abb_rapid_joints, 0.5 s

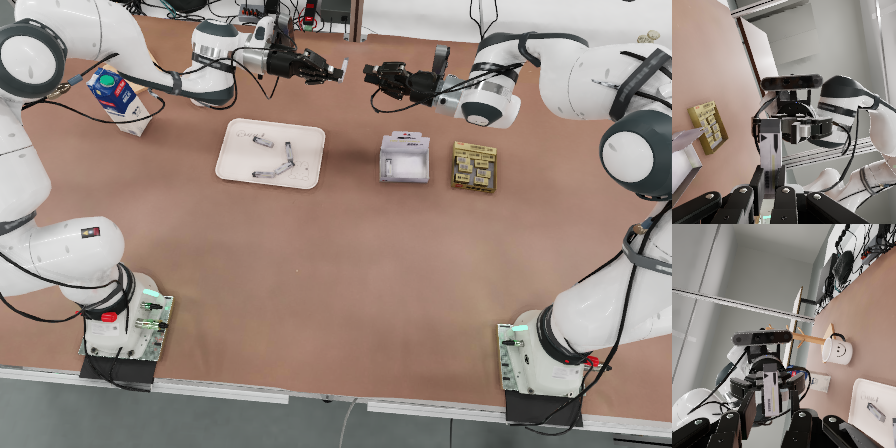R joints 15 19 14 -120 124 123 -74, 553 -38 295, 29 95 -7, 22 -14 -97, 34. L joints 22 45 -55 -105 -70 128 57, 544 40 291, -16 -99 -6, -25 -2 97, 13. Camera -210 -8 1085, 41 2 -91, 9 -100 2
T_ROB_R: MoveAbsJ [14.7,19.4,14.4,-120.4,124.1,122.7,-73.6], vmax, fine, tool0;
T_ROB_R: g_MoveTo 34.4;
T_ROB_L: MoveAbsJ [21.9,44.7,-54.7,-105.2,-70.2,127.9,56.7], vmax, fine, tool0;
T_ROB_L: g_MoveTo 13.4;

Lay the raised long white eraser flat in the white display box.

T_ROB_R: MoveAbsJ [14.5,23.5,14.8,-117.1,127.7,117.6,-77.1], vmax, fine, tool0;
T_ROB_R: g_MoveTo 34.6;
T_ROB_L: MoveAbsJ [22.5,47.9,-55.9,-103.3,-70.9,127.8,58.6], vmax, fine, tool0;
T_ROB_L: g_MoveTo 0.0;
